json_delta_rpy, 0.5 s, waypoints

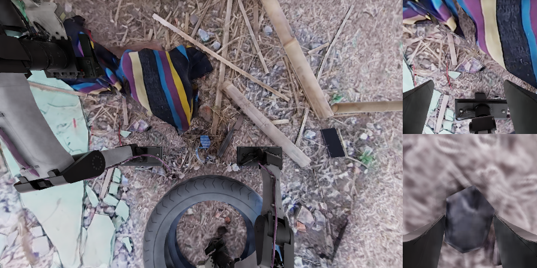R -470 -78 44, -16 48 -87, 95 31 0, 60. L 277 350 408, 49 1 -87, 1 -100 -1, 87. Camera 53 3 854, 7 -1 -100, 0 -100 1

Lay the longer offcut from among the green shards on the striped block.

{"right": {"position": {"x": -0.9, "y": 0.4, "z": 1.4}, "rotation": {"roll": -0.1, "pitch": 0.1, "yaw": 0.0}, "grip": 0.83}, "left": {"position": {"x": -31.9, "y": 19.3, "z": -30.5}, "rotation": {"roll": -7.0, "pitch": 5.2, "yaw": 13.0}, "grip": 0.53}}
